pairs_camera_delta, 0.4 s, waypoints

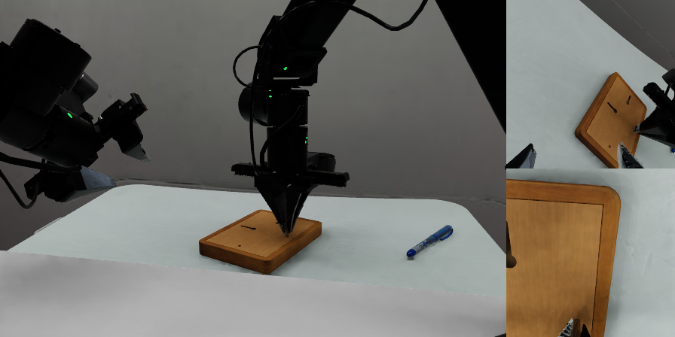R 50 82 659, 2 97 22, 87 9 -48, 6. L -162 1 579, 39 31 87, 80 -58 -16, 55. Camera 279, 0 -97 -24

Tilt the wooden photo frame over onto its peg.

R: position x=-13 y=+1 z=-15 rotation rx=-0.1 ry=-24.5 rz=-5.3 grip=-6 | L: position x=+45 y=+20 z=-8 rotation rx=-13.0 ry=+2.0 rz=-15.2 grip=-2
